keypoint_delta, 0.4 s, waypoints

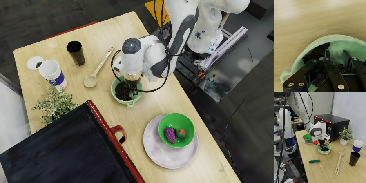R -27 923 473, 0 100 0, 22 0 -97, 30. Camera 940, -1 89 45, 100 1 0

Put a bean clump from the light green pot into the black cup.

R466500493500501504502501496
